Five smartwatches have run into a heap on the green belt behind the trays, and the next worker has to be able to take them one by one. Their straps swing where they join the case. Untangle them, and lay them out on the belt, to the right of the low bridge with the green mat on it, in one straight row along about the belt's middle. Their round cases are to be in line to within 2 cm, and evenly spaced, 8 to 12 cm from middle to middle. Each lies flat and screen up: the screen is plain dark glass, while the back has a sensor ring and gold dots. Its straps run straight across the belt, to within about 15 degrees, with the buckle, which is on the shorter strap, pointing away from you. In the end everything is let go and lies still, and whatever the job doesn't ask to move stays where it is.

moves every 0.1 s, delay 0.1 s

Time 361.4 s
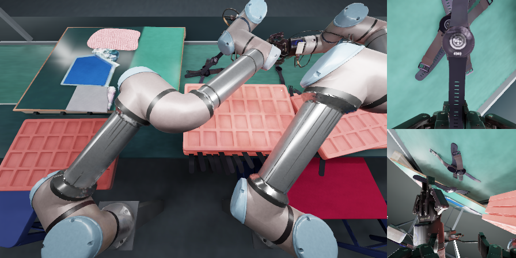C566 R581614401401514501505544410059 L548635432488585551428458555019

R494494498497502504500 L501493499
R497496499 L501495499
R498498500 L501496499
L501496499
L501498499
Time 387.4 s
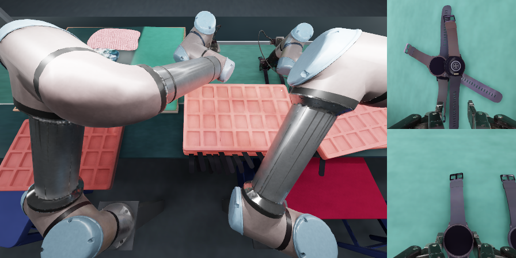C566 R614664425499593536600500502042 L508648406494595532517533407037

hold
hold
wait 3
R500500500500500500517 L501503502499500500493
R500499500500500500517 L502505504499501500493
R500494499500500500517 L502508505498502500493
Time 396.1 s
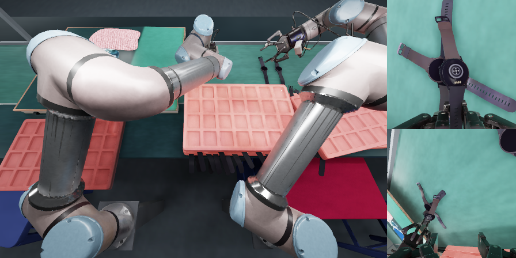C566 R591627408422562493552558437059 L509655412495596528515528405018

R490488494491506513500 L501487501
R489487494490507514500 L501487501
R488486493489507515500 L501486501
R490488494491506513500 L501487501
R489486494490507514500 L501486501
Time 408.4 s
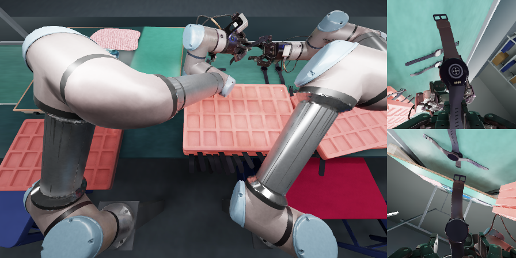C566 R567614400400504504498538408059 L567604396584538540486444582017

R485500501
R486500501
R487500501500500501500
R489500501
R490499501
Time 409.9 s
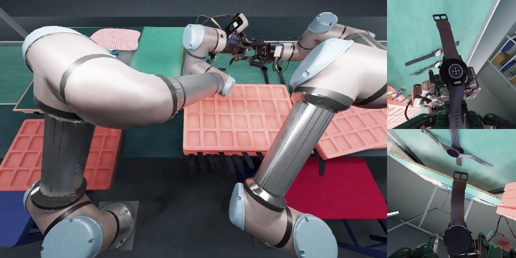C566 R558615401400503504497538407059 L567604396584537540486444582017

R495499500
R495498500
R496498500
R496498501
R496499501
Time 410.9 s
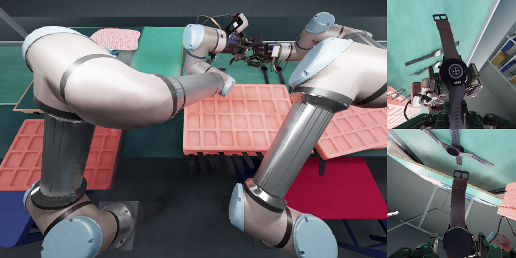C566 R556615401400503504497538407059 L567604396584537540486444582017

hold
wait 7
R500500500500500500460
R500500500500500500460
R501500500500500500460
hold
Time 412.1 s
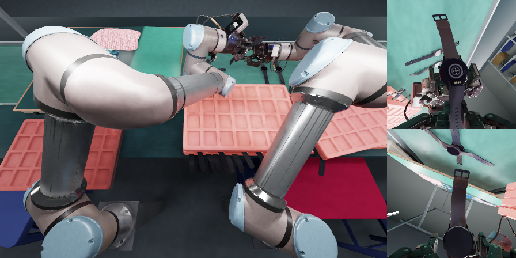C566 R556614401400503504497538407059 L567604396584537540486444582017

R501500500500500500460
R501500500500500500460
R501500500500500500460
R501500500500500500460
L499500500500500500540
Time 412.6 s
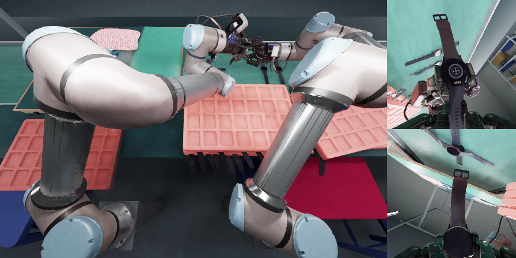C566 R556614401400503504497538407042 L567604396584537540486444582017

L499500500500500500540
R505501501 L494498498500500500540
R508502501 L489496495500500500540
R511504501 L484493493500500500534
R509504501 L486491494501500500520
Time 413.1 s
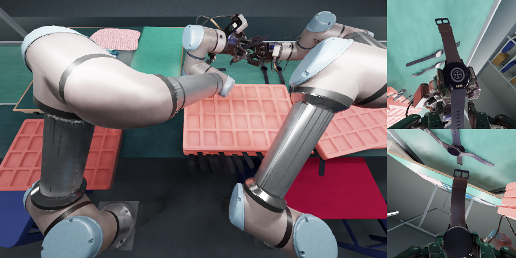C566 R557614401400503504497538408042 L566605396584538540486444582038

R510505501 L484490493501500500506
R511505502 L483490493
R512506502 L481490493
R510505502 L484491494
R510506502501499498490 L482493496498498499500
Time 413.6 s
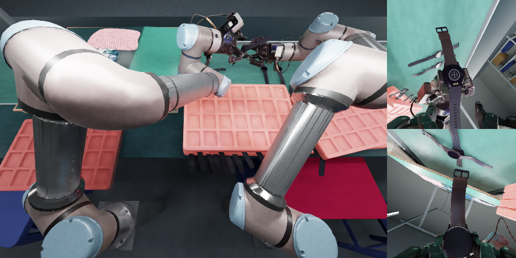C566 R560615401400503504497538407042 L561603394583538540486444582058

R509507503502498496490 L480495498496497499500
R510508504504498494490 L478496500494496499500
R508508503503498495490 L481497500495496499500
R508508504505497493490 L481499502493496499500
R507508504507495490490 L481500504492495499500
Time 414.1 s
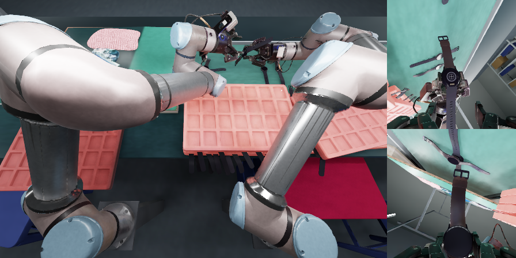C566 R563617402400506503500540408042 L556602393583539541484447583058

R508508505509494488490 L479502506490494499500
R506507505508495489490 L483501505492495500500
R506508505509494488490 L482502506491495500500
R506508506509494487490 L481503507491495499500
R506509507510493486490 L479504508490494499500
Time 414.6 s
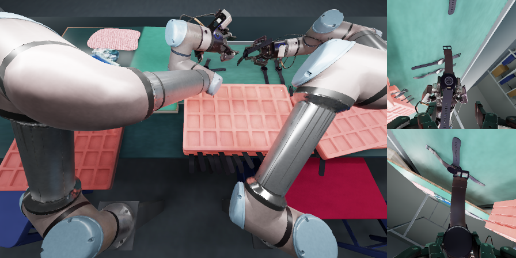C566 R566620403402517499509547412042 L550603395581542541479455587058

R505507506508494489490 L483503506492495499500
R505508506509494488490 L482503506492495499500
R506509507509494488490 L481503506491494499500
R506510507510494486490 L479503507490494499500
R505508506509495489490 L483502506492495499500
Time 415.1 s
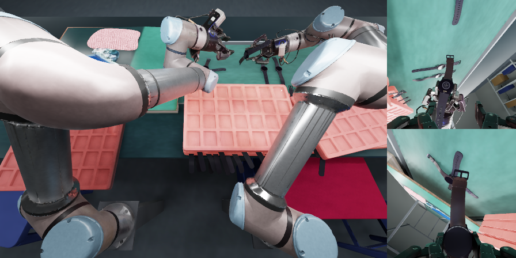C566 R568623405405530495521552418042 L545604397579545542474463589058

R505508506509494488490 L482502506492495499500
R506509506509494488490 L481503507491495499500
R506510507510493487490 L480503507490494499500
R505508506508494489490 L483503506492495500500
R506508507509494488490 L482503506491495500500
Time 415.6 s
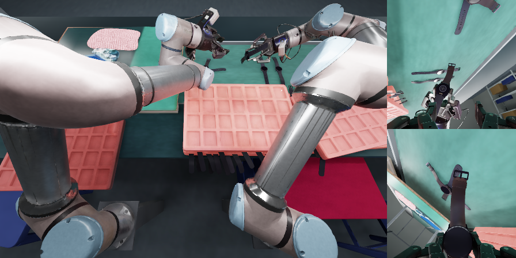C566 R570626407410542492533557425042 L539606399577548542468472591058

R506508507509494487490 L481503507491494500500
R507509508510494486490 L479503507490494499500
R505507506508495488490 L483502506492495499500
R505508506509494488490 L482502507492495499500
R505509506509494488490 L482502507491495499500
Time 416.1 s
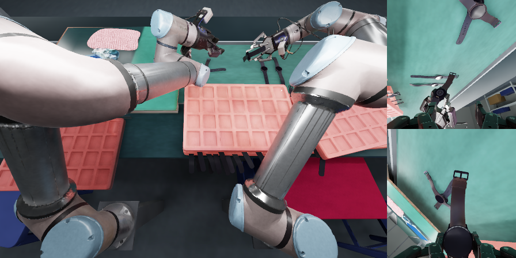C566 R573628409417555492545558432042 L534608401575552541463481591058

R506510507510493487490 L480502508491494499500
R505508506508494489490 L483501507492495499500
R505509506509494488490 L482501507492495499500
R506509506509494488490 L482501507491494499500
R506510507510494487490 L480502507490494499500
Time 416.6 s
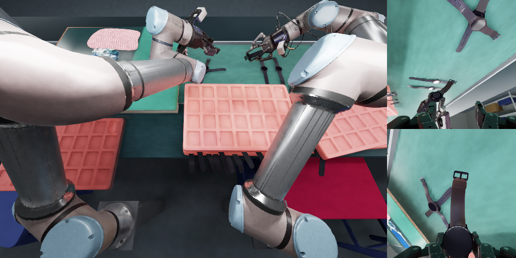C566 R575631411424565492556558441042 L529610403573555540458490590058

R505508506508495489490 L483501506492495499500
R505509506509494488490 L482501507492495499500
R506509506509494488490 L482501507492494499500
R507510507510493486490 L480502508491494499500
R505508506508494489490 L483501506492495499500
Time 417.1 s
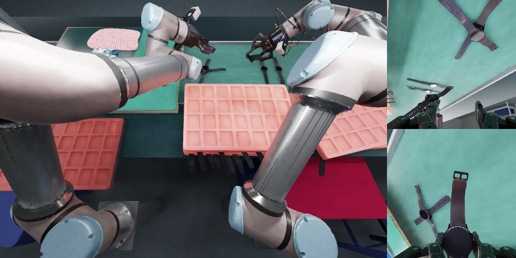C566 R577634413434575495566555450042 L523611405571558539453499588058

R505508506509494488490 L482501507492495499500
R506509506509494488490 L482501507491494499500
R506510507510493487490 L480502508490494499500
R505508506508494489490 L484501506492495499500
R505508506509494488490 L483501507492495499500
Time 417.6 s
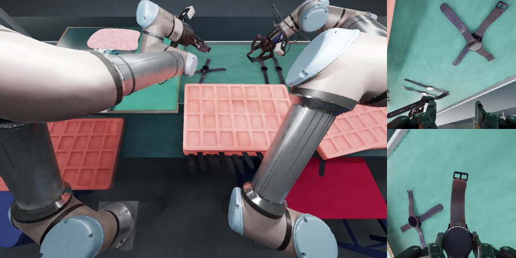C566 R580637415444583498576551459042 L518612407570561537448507585058

R506508507509494488490 L482502507491495499500
R506509507510493486490 L480503508490494499500
R505508506508494489490 L483503506492495500500
R505508506509494488490 L482505507491495500500
R506509507509494488490 L482505507491494500500
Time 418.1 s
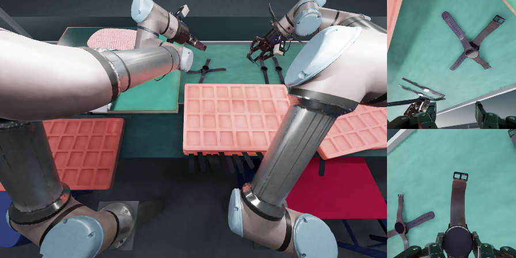C566 R582639417455589503584544469042 L512613408568564535444515581058

R506509507510493487490 L480506508490494499500
R505508506508495489490 L483505507492495499500
R505508506509494488490 L482505507491495499500
R506508507509494488490 L482505507491494499500
R506509507510493486490 L480505507490494499500
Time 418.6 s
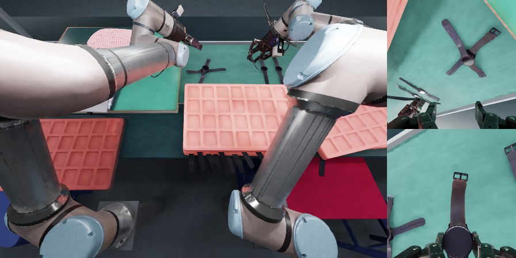C566 R584642419466594509591535478042 L507615410567567533440523576058

R505508506508494489490 L483504506492495499500
R505508506509494488490 L482505507491495499500
R506508507509494488490 L482505507491495500500
R506509507510493487490 L480506508490494500500
R505507506508494489490 L484505506492495500500
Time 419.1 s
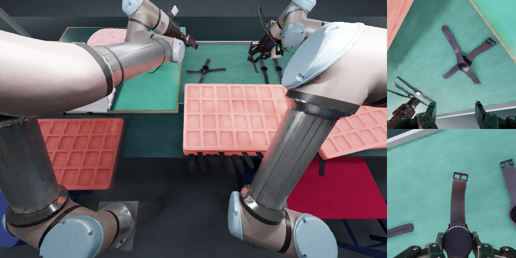C566 R587645421476596515595526486042 L502616412566569530436530571058

R505508506509494488490 L483505507491495499500
R505509506509494487490 L482505507491494499500
R505510506510493486490 L480505508490494499500
R503509505508494489490 L483504506492495499500
R503510504508495490490 L482505507491495499500
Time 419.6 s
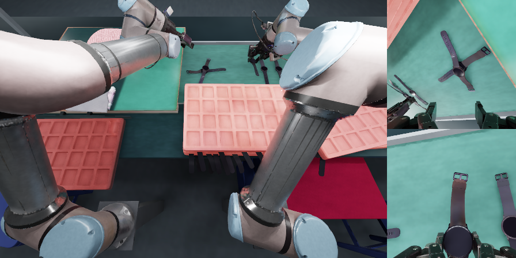C566 R589647423487596523599515494042 L497618414565571527433537564058

R503510504507495490490 L482505507491494499500
R503512504507495490490 L480506507490494499500
R502510503506496492490 L483504506492495500500
R501511503504497495490 L482505506491495500500
R500514502502498497490 L482505507491495500500
